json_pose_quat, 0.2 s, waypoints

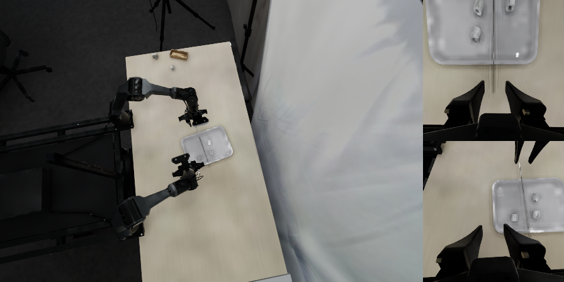R 339 -54 106, -10 48 -87, 99 17 -2, 43. L 415 189 60, 0 -31 -95, -99 -13 4, 44. Camera 432 -265 1200, 5 28 -96, 98 -18 0
{"right": {"position": [0.339, -0.054, 0.106], "rotation": [0.201, -0.627, -0.737, -0.155], "gripper": 0.043}, "left": {"position": [0.415, 0.189, 0.060], "rotation": [0.116, 0.746, -0.647, 0.104], "gripper": 0.044}}

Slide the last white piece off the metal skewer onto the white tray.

{"right": {"position": [0.339, -0.055, 0.106], "rotation": [0.200, -0.624, -0.738, -0.161], "gripper": 0.044}, "left": {"position": [0.414, 0.211, 0.103], "rotation": [0.115, 0.749, -0.644, 0.106], "gripper": 0.050}}
